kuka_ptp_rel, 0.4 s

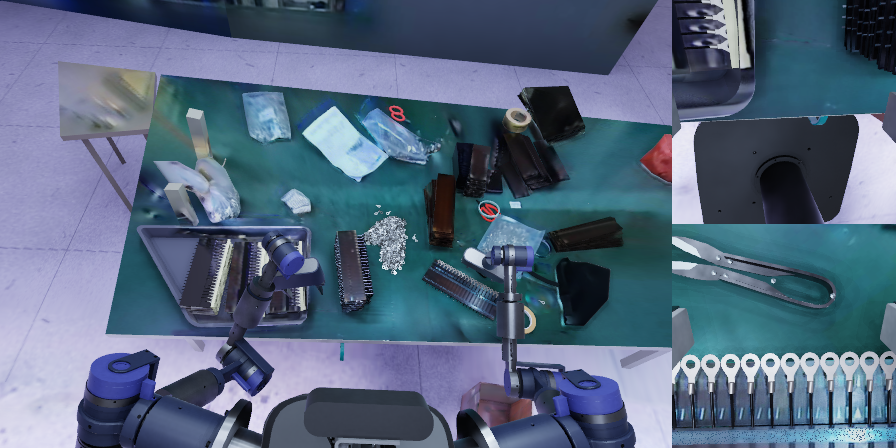R joints 121 -75 -76 -83 -4 97 28, 599 -470 47, 32 -20 -93, -52 -85 0, 86. L joints 48 107 -73 -96 -13 130 -53, 427 136 183, 2 -21 -98, 7 -97 21, 90. Camera -99 46 1339, 56 1 -83, 4 -100 2

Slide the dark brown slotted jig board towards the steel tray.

R: PTP_REL {A1 -1.31, A2 -0.06, A3 0.19, A4 1.76, A5 0.26, A6 -2.96, A7 0.25}
R: GRIP(85.9)
L: PTP_REL {A1 0.92, A2 -2.72, A3 3.66, A4 -1.85, A5 -4.59, A6 -1.89, A7 -5.15}
